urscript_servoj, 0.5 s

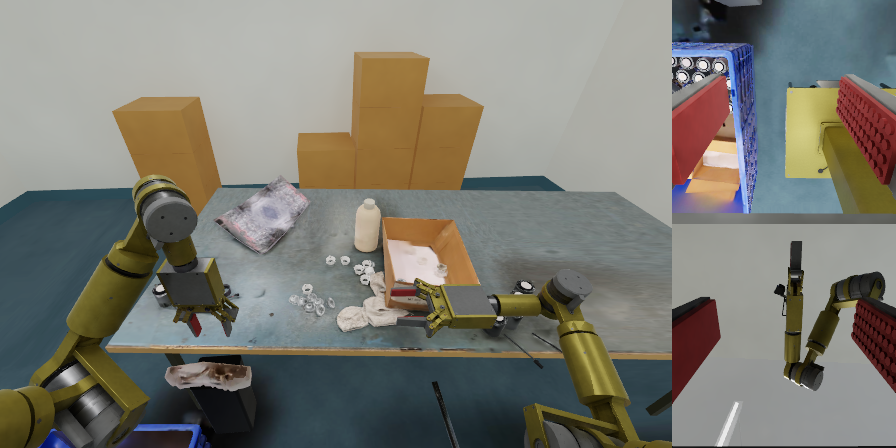R joints -65 96 -77 75 81 -102 -81, 478 -138 290, 0 100 -1, -100 0 -1, 70. L joints -130 -97 126 -102 -26 136 -52, 448 271 241, 0 -1 -100, 1 -100 1, 60. Torso joints 284. Base. Head 0 36. Camera 57 1 815, 81 -1 -58, 0 -100 1
servoj([-1.1275, 1.6680, -1.3405, 1.3171, 1.4114, -1.7732, -1.4180]) # right
rq_move(40) # right
servoj([-2.2714, -1.6886, 2.1958, -1.7794, -0.4604, 2.3690, -0.9156]) # left
rq_move(70) # left
set_torso([0.284])
set_base([0.000, 0.000, 0.0000])
set_head([0.0002, 0.6200])

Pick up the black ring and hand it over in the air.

rq_move(35) # right
rq_move(67) # left
set_base([0.025, 0.002, 0.0058])
